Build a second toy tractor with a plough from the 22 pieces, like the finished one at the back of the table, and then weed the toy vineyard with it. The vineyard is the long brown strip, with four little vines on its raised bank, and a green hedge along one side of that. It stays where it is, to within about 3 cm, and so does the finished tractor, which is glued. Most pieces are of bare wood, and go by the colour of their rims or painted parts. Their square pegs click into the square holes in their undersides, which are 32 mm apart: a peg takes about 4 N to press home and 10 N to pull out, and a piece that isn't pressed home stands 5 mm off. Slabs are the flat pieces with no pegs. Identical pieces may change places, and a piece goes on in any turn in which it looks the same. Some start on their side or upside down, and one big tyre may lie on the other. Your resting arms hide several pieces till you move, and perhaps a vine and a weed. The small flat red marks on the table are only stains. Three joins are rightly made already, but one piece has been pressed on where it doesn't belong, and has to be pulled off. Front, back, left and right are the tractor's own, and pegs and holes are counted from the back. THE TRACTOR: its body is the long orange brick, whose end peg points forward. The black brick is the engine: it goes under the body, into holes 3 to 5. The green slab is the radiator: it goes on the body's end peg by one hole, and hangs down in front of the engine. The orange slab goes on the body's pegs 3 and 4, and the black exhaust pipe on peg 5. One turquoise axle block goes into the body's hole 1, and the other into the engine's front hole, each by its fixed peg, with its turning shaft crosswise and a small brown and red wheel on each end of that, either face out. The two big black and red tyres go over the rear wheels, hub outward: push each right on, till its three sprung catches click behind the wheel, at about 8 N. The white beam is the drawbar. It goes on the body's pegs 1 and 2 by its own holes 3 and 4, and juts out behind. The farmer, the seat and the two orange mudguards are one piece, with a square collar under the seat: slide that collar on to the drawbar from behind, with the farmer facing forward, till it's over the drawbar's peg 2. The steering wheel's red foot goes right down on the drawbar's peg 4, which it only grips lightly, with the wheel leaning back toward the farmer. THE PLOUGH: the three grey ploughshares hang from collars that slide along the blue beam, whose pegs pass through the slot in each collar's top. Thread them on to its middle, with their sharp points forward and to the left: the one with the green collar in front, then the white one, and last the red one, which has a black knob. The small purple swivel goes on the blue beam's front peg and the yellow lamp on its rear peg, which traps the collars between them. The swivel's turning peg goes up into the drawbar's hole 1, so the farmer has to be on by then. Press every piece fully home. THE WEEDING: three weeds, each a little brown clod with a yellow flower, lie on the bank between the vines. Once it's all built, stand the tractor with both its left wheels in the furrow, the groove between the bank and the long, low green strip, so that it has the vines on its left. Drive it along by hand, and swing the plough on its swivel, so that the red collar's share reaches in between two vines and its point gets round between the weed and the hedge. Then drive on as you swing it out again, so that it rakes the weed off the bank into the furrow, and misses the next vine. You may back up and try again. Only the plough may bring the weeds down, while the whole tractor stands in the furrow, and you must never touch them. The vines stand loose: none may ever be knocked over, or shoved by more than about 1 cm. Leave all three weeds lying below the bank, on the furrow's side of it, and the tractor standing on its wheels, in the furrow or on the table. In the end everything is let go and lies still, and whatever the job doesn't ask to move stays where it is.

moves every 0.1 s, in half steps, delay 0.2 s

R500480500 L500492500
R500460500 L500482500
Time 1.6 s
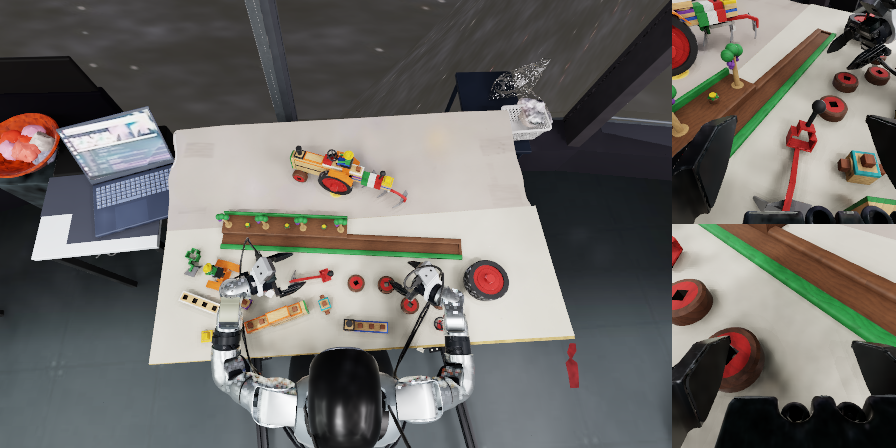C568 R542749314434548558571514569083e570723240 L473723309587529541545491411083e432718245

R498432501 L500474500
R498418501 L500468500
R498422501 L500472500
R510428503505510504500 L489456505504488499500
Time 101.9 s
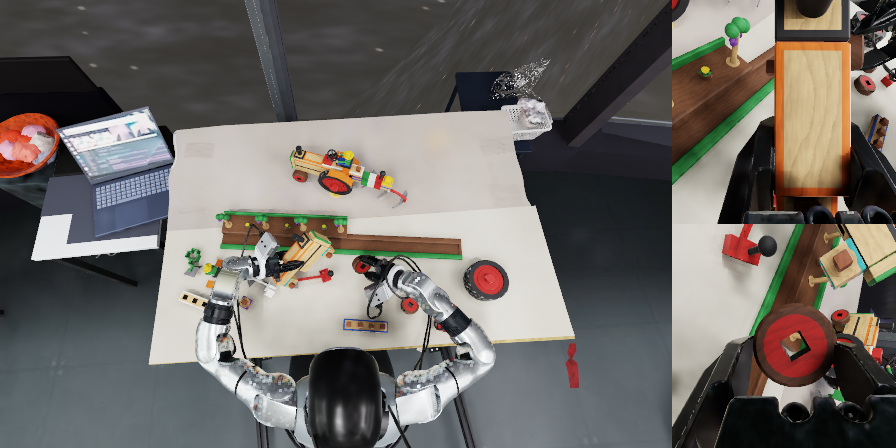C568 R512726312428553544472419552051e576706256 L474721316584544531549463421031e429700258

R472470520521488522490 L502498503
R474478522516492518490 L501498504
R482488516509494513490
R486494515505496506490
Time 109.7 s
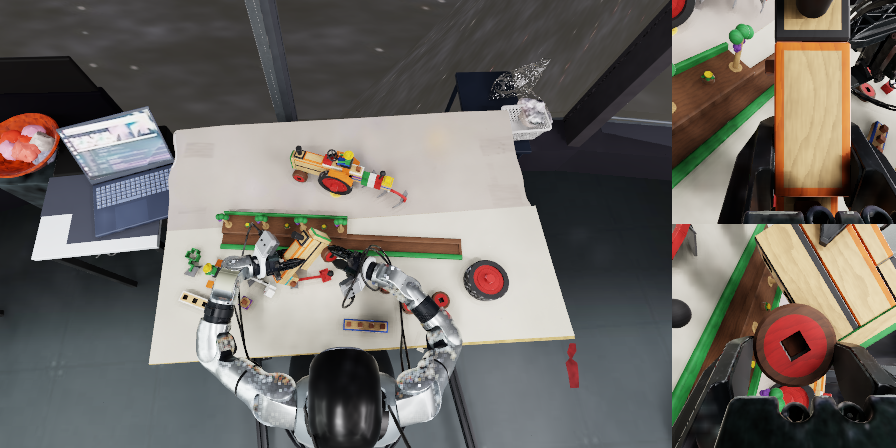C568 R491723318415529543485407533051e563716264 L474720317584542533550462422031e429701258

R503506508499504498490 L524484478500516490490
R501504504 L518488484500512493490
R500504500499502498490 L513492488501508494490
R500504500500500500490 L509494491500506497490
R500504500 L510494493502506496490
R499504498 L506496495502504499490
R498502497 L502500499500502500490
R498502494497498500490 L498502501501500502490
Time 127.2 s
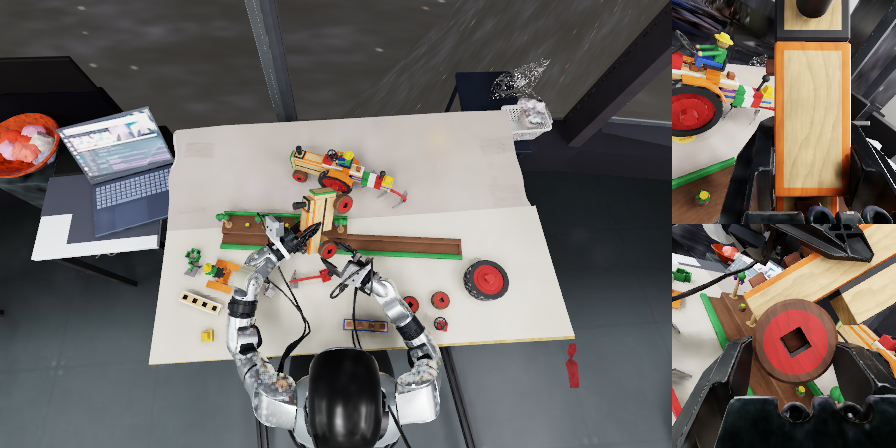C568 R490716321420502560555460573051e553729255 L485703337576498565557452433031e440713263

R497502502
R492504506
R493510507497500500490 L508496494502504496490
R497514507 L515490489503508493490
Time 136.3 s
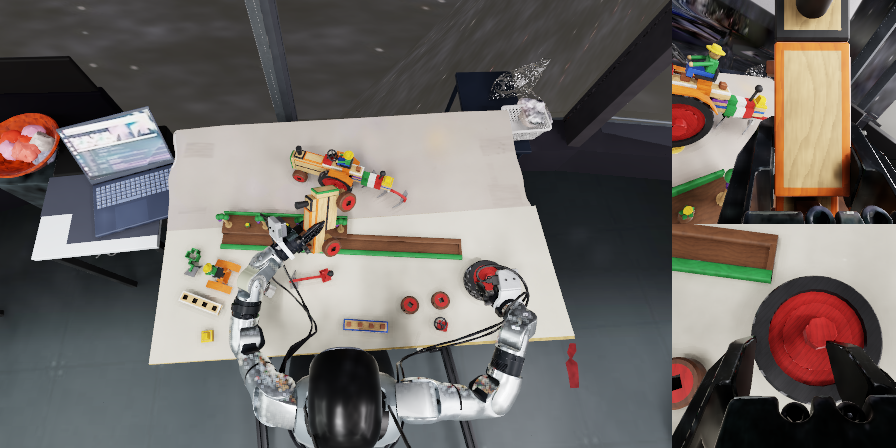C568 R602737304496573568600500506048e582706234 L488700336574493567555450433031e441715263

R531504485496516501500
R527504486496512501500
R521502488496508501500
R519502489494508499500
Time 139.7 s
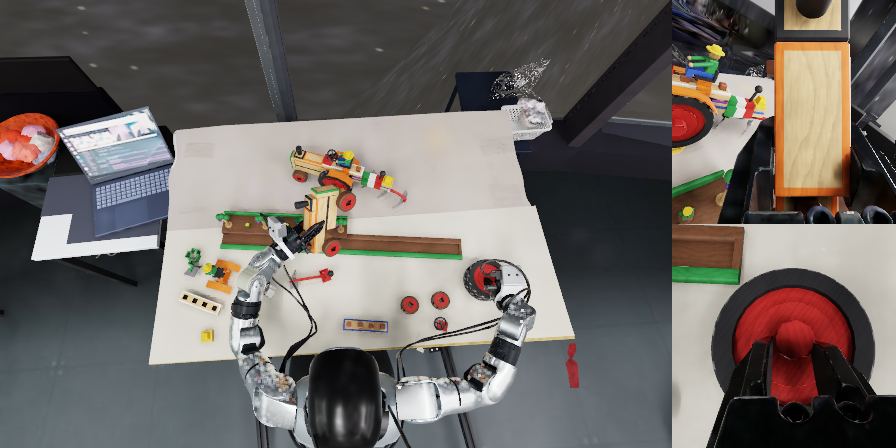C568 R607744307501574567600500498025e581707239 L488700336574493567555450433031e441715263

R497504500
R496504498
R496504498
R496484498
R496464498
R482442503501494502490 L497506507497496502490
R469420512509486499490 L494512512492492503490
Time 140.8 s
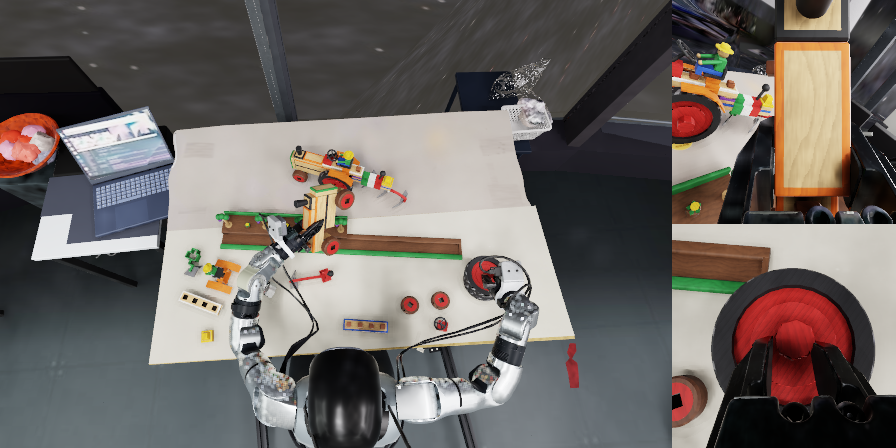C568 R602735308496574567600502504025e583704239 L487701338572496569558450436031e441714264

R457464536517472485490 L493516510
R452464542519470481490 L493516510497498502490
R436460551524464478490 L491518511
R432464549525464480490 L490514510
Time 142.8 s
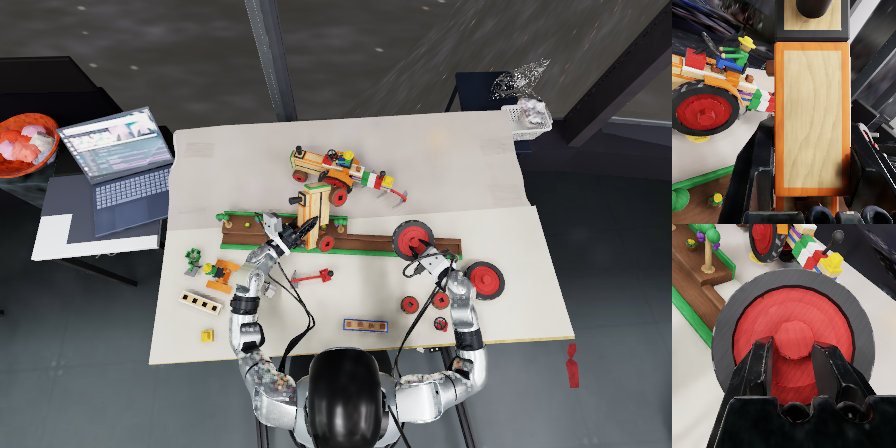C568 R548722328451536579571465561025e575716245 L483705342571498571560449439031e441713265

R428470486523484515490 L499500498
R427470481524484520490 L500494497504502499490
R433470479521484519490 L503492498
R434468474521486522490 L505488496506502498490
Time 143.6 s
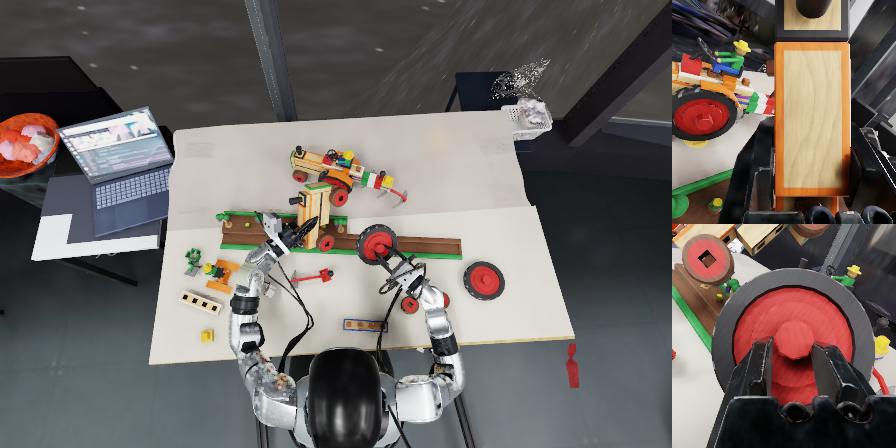C568 R523716321432505573569469566025e566726242 L483704341572497570560451436031e441713264

R444474464512490526490 L509486491502502496490
R452476468509492523490 L510486490502502496490
R458478469506494523490 L511486487
R458480469505494521490 L509488489502502496490
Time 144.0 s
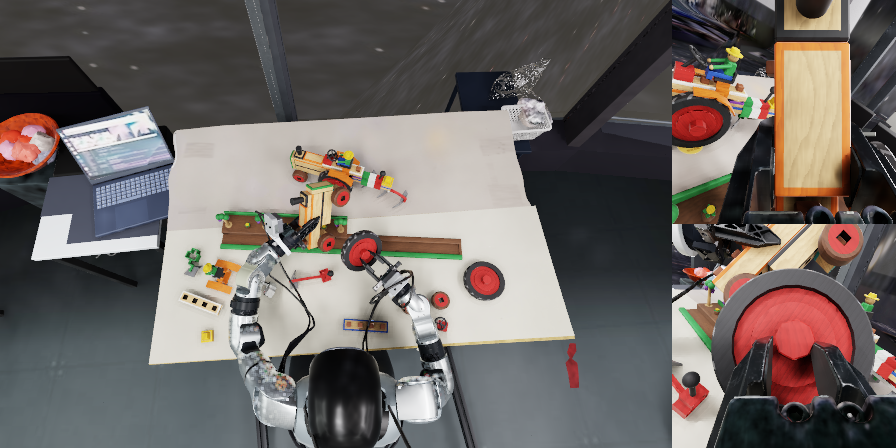C568 R514713316430491570570477567025e560731239 L485702340572495569559452435031e441713264

R464480471506494518490 L509490491
R471482477507494513490 L507492493
R475488486506496508490 L505496494
R479492495505496506490 L504496495
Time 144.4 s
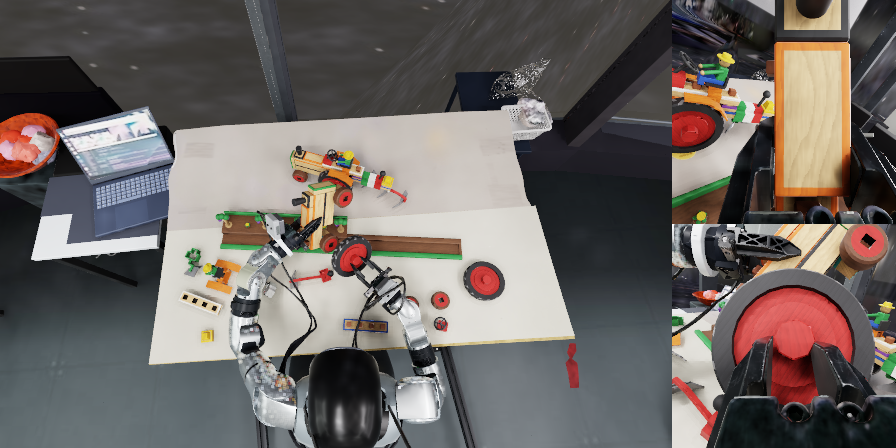C568 R508712312429483569571484569025e556733237 L486699339573493569558453434031e441714264

R481496501504498505490
R482498506
R481496504505498504490 L502498496
R484494502505498504490
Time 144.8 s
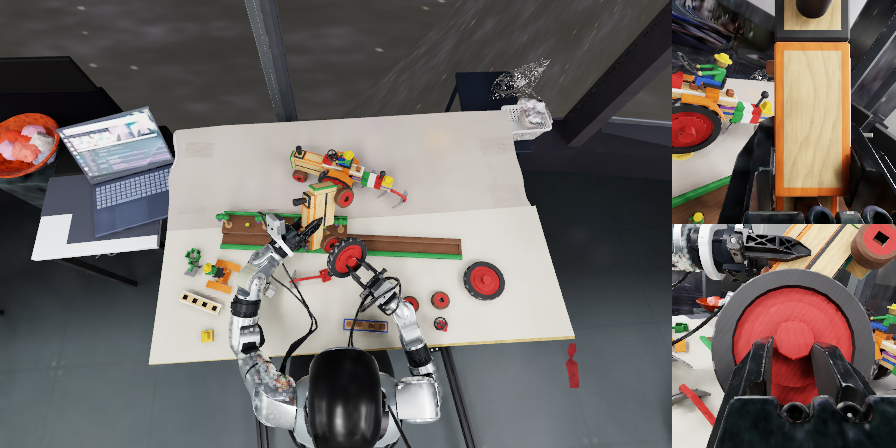C568 R505713312429480568571486569025e554734236 L487699338573493568558452434031e441714264

R489492498
R492490496
R493488497
R493488497
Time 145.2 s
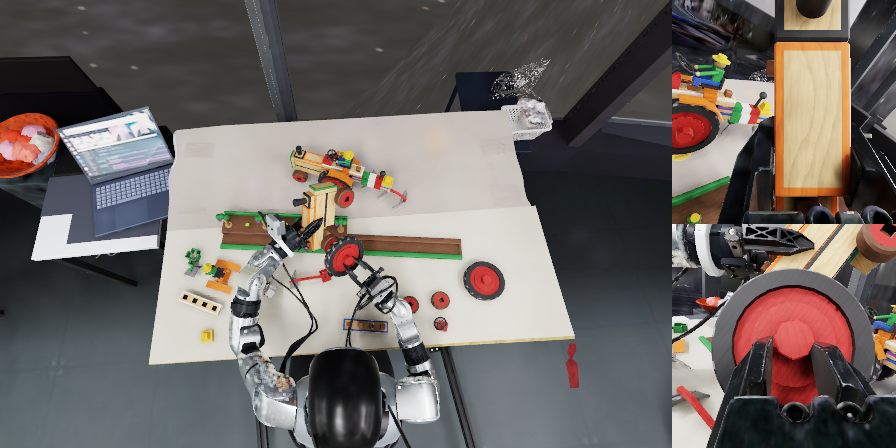C568 R504714313430480568571486569025e552734237 L487698338573492568557452434031e441714264

R495490496
R496494498
R499496498
R499496498
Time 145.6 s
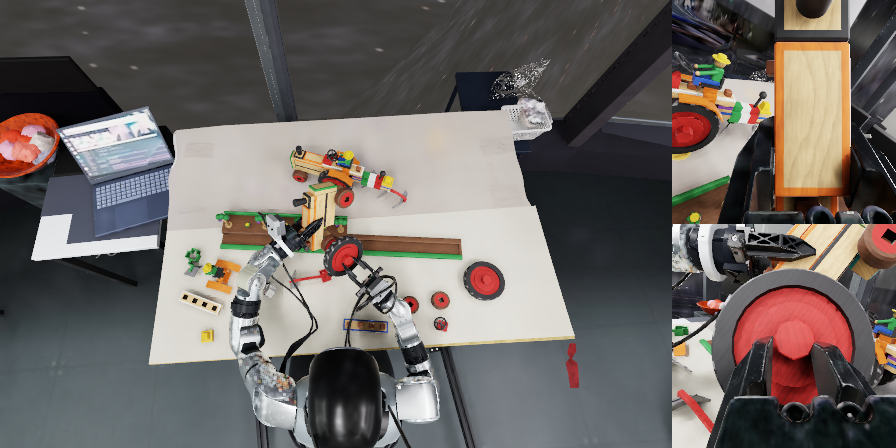C568 R503713313429479567571486569025e552734238 L487698338573492568557452434031e441714264

R499496498
hold
hold
hold
hold
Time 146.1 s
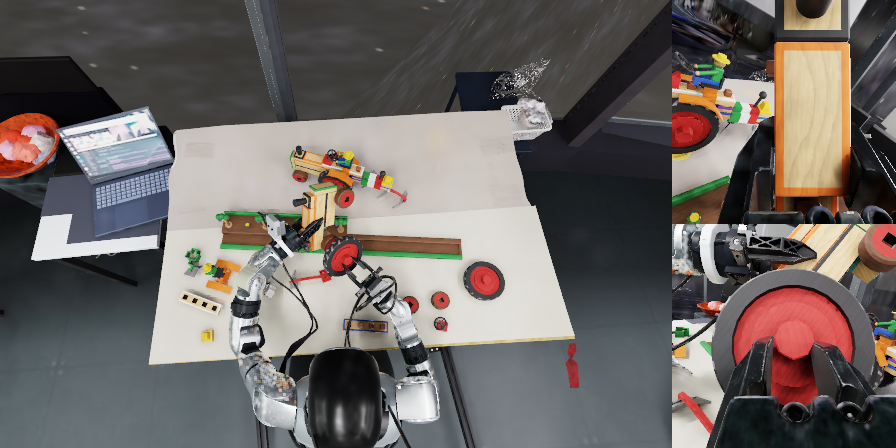C568 R503712312429478567570485569025e552734238 L487698338573492568557452434031e441714264

R494486505
R487472509498498501490
R481466511
R479470512496496501490
R485484511
R491498509
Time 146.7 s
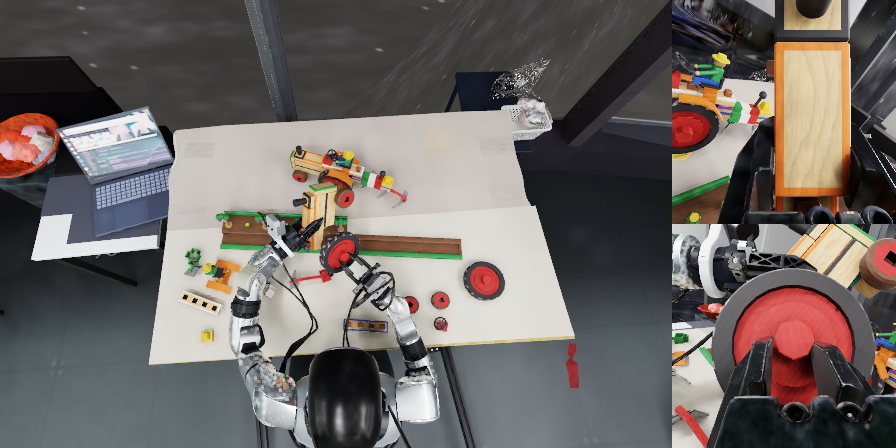C568 R501707314429478566570485570025e552734241 L487698338573492568557452434031e441714264

R496506505
R497506507
R499504506
R501504504
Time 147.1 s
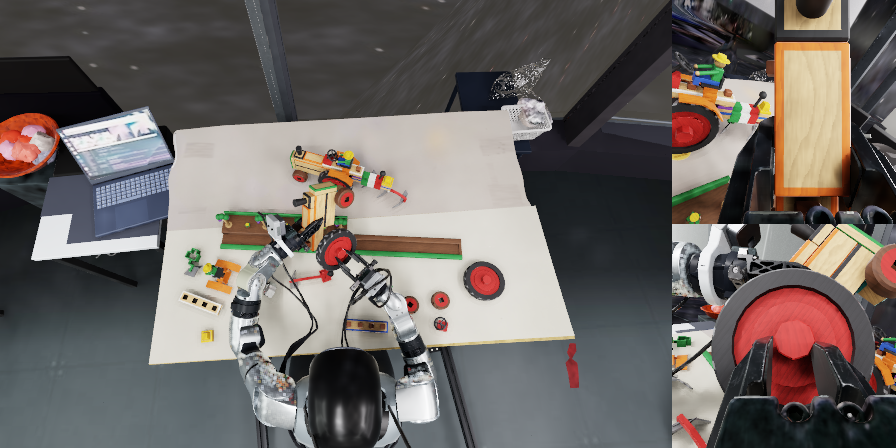C568 R499706315428478566569485571025e551733244 L487698338573492568557452434031e441714264

R500504503
hold
hold
hold
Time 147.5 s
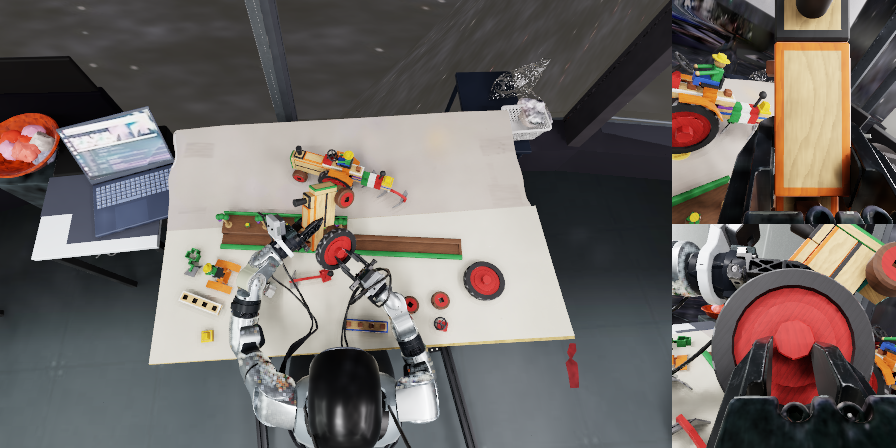C568 R499706315428479566569486571025e551733244 L487698338573492568557452434031e441714264

hold
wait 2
R500500503500502500490
R498502504
R496504505
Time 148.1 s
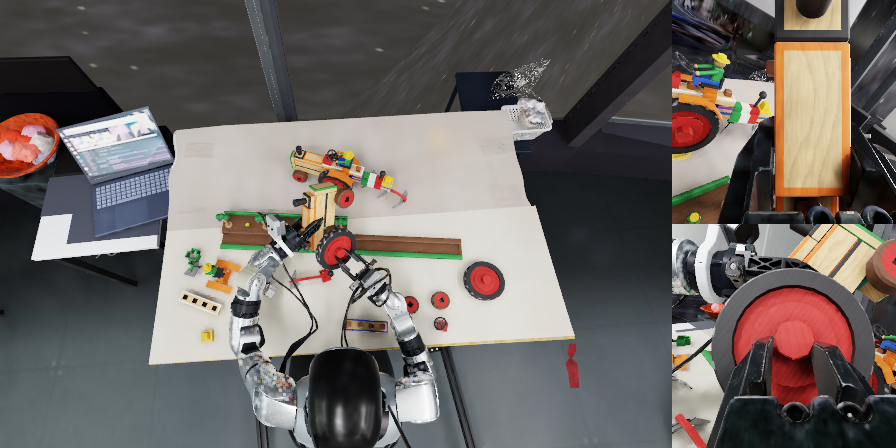C568 R499707316428479566569486571025e551733244 L487698338573492568557452434031e441714264

R496504505
R495504506
R495504506
R495506506
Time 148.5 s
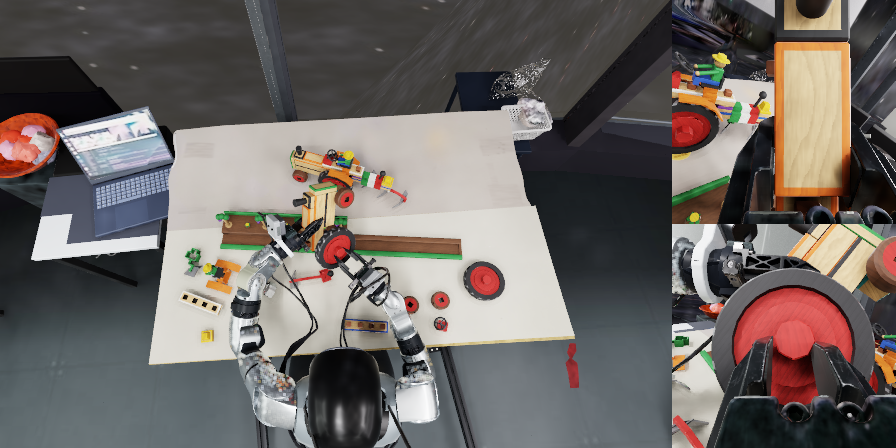C568 R498707316428479566569486571025e550733245 L487698338573492568557452434031e441714264

R495508506
R495508506
R496508505 L505500496
R498508504 L505500496
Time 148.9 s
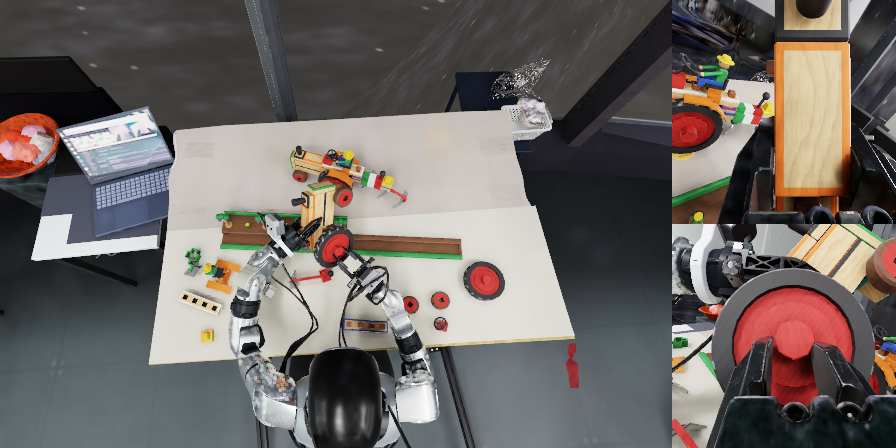C568 R497707317428478566569486571025e550733245 L486699338572493569559452435031e441714264

R498508504 L506500495
R498508504 L506500495
R498506504 L506500495
R500506503 L508500497
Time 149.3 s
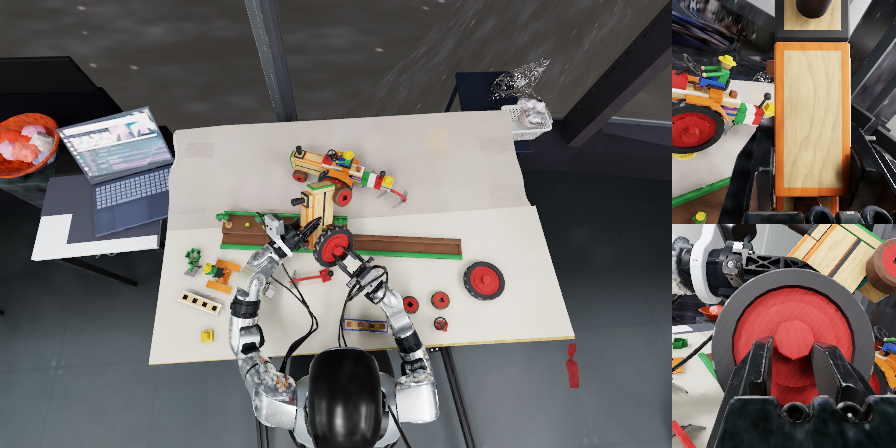C568 R497707317428477566569486571025e549733246 L486699338571493570559452435031e441714264

R500506503 L508500497
R500506503 L508500497
R500506503 L508500497
R500506503 L508500497
R500506503 L508498497
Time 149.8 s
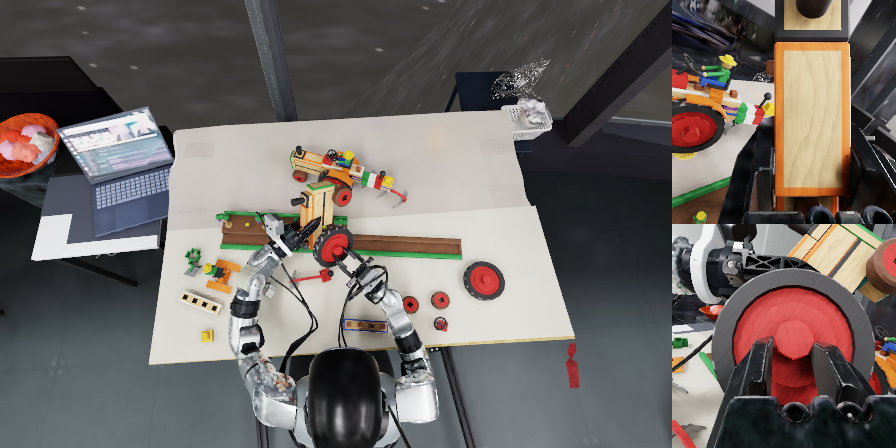C568 R497707317428478566569486571025e549733246 L486699339571493570559452435031e441714264

R506500495 L508498497
R510496490 L508498497
R515492487 L508498497
R510494490 L504498499
R510490490
R512488489 L495498504
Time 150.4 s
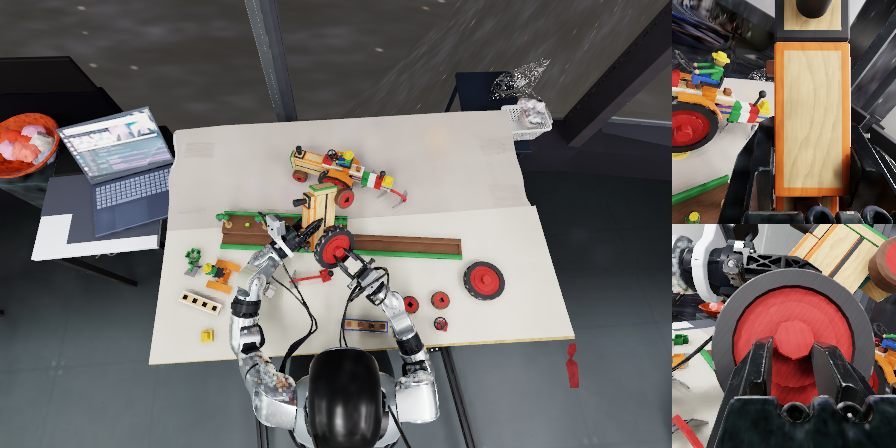C568 R498707316428479567569486570025e550733245 L487699338573492568556451433031e441714264

R512490489 L495500504
R505496494 L495500504
R502500499 L497500502
R498502501
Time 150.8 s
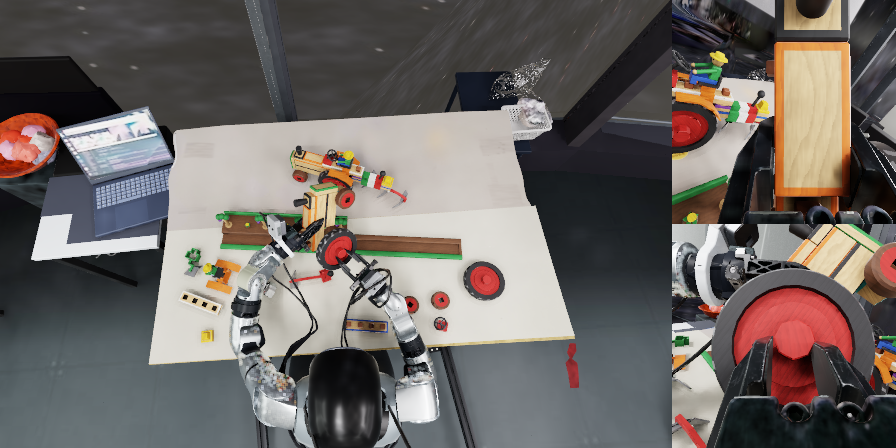C568 R499706315428479567570486570025e551733244 L487699338573492568557451433031e441714264

R498504504
R497502502
hold
hold
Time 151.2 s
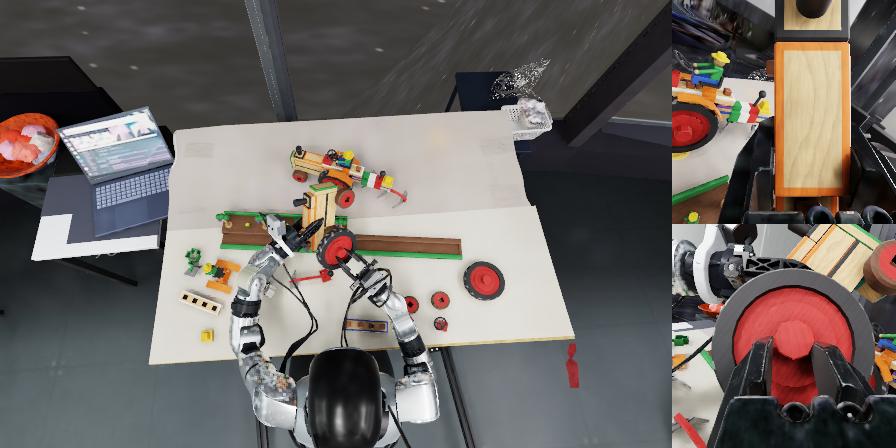C568 R499707316429479567570486570025e551733244 L487699338573493568557451434031e441714264

hold
hold
hold
hold
hold
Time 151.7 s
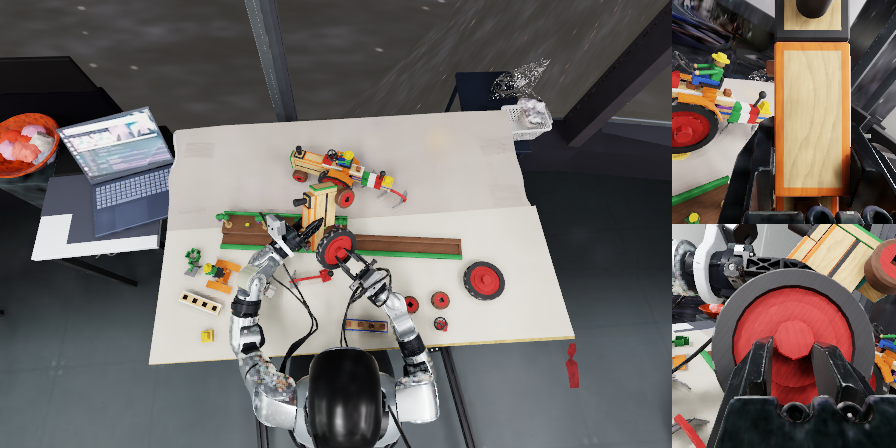C568 R499707316428479567570486570025e551733244 L487699338573492568557452434031e441714264

R500500497
R502498496503502500490
R499500498
R498502501
R496510508497498500490
R494516512
R492518513494496502490
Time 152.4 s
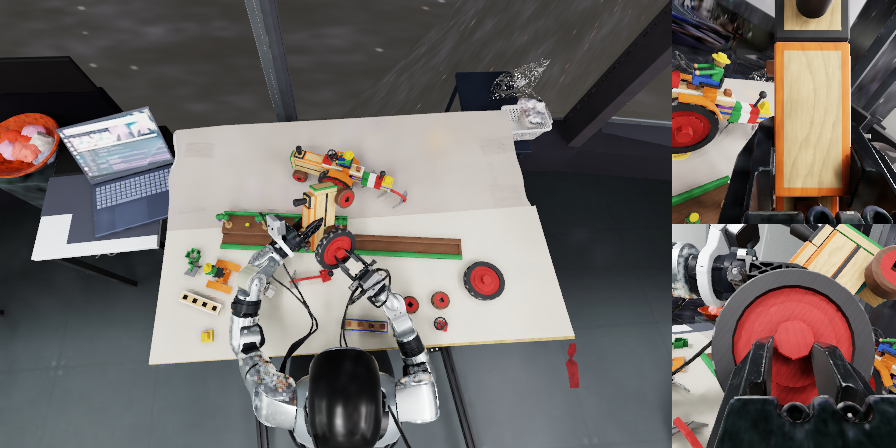C568 R499706316429478566570485570025e550734244 L487699338573492568557452434031e441714264

R491522514494494502490
R492528516489496498490
R492532516485496496490 L505498496
R494530512485500496490 L508496494501506494490
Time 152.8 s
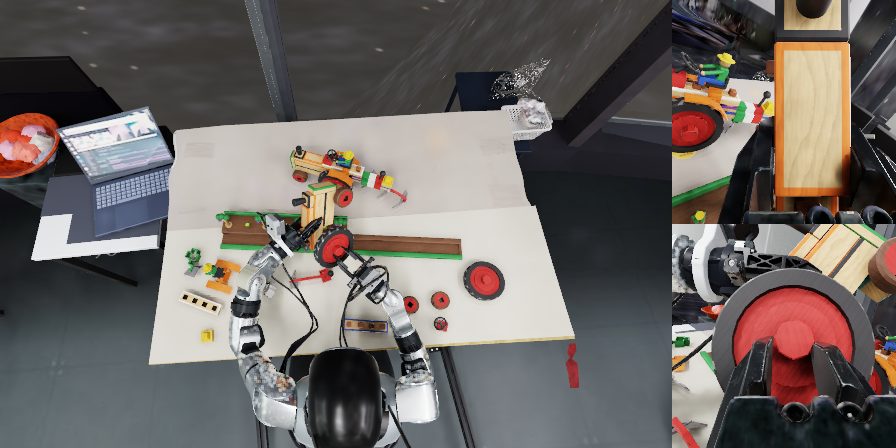C568 R497708317427477565568486572025e549733246 L486699339571494570559452435031e441714264

R494528509488494501490 L506496495501506494490
R496524508492490506490
R497522507496496505490
R499520506500504503490 L498496501
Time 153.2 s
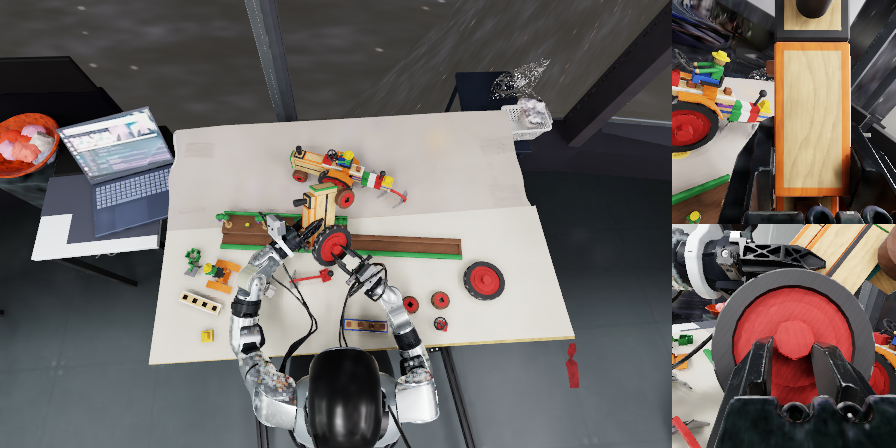C568 R496710319426479564567489574025e549733247 L487699338573493568557451434031e441714264

R501512502498508497490 L500496500
R502508499494506492490
R503502493496504491490
R503498493498504494490
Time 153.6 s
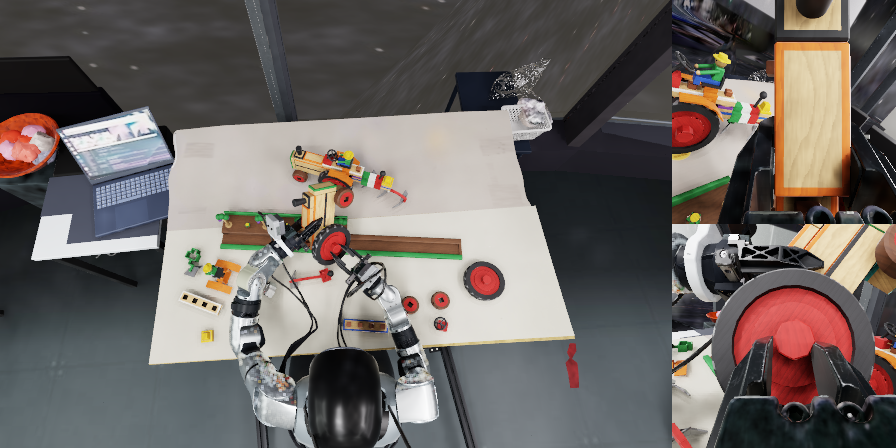C568 R496710320427476564567489573025e547733247 L487699338573492568557451433031e441714264

R502502496
R500504497 L497502502
R500504497 L497504502
R502504499 L497502502
